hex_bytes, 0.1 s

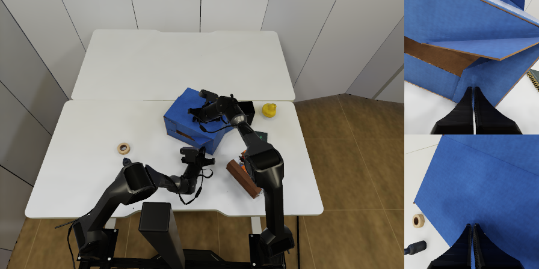R -4 840 620, -51 80 31, 85 51 10, 0. L 31 941 527, 32 32 89, 92 -33 -21, 0. Camera 997, 2 84 54, 100 -3 0

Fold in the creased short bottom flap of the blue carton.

800800800800800800FFF800800800800800800FFF
